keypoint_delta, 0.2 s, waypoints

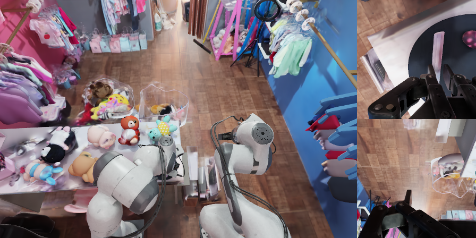R 249 859 498, -3 88 48, -100 0 -7, 88. L -62 1230 489, 0 100 -1, -94 0 34, 19. Camera 1270, 0 82 57, 100 0 0

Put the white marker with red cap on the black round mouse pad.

L495509504518500497483500509
